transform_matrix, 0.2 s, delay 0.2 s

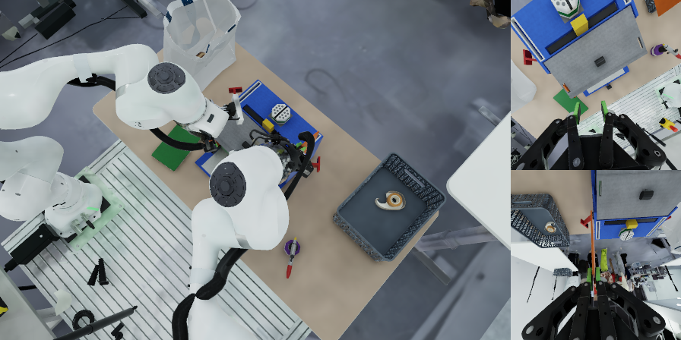R 539 -142 401, 61 -1 -79, 2 100 0, 5. L 442 88 269, 12 -6 -99, -51 -86 -1, 44. Camera 255 -259 1183, 21 20 -96, 68 -73 0
right matrix: -0.789 0.020 0.614 0.539 0.015 1.000 -0.013 -0.142 -0.614 -0.001 -0.789 0.401; gripper: 0.005
left matrix: 0.851 -0.510 0.122 0.442 -0.506 -0.860 -0.063 0.088 0.137 -0.009 -0.991 0.269; gripper: 0.044

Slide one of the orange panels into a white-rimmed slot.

right matrix: -0.770 0.020 0.638 0.591 0.011 1.000 -0.018 -0.125 -0.639 -0.007 -0.770 0.400; gripper: 0.000
left matrix: 0.662 -0.743 0.098 0.414 -0.736 -0.669 -0.102 0.100 0.141 -0.005 -0.990 0.275; gripper: 0.037
